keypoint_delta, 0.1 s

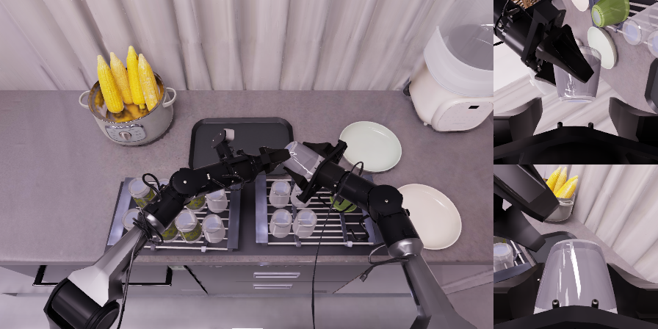R 116 622 388, -64 34 69, 62 -30 73, 70. L 55 599 372, 84 28 46, -43 86 26, 85. Camera 859, -1 86 51, 100 1 0

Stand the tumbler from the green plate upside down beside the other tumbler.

R500500500508497509492504491 L532508517498503504502495502
